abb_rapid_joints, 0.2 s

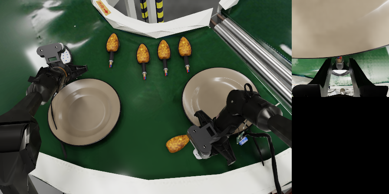R joints 27 108 -64 29 57 -110, 252 -75 16, -21 37 -90, -87 -49 0, 37. L joints 4 118 -78 26 16 -34, 527 371 18, 62 18 -77, -27 96 0, 31. Camera -12 -6 856, 46 10 -88, 4 -99 -10
T_ROB_R: MoveAbsJ [27.5,107.5,-64.2,29.4,57.2,-110.5], vmax, fine, tool0;
T_ROB_R: g_MoveTo 36.6;
T_ROB_L: MoveAbsJ [3.7,118.3,-77.9,26.0,16.3,-33.8], vmax, fine, tool0;
T_ROB_L: g_MoveTo 30.7;

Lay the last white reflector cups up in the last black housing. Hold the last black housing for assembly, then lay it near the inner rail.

T_ROB_R: MoveAbsJ [27.4,108.2,-64.5,28.9,57.9,-110.5], vmax, fine, tool0;
T_ROB_R: g_MoveTo 34.6;
T_ROB_L: g_MoveTo 25.8;
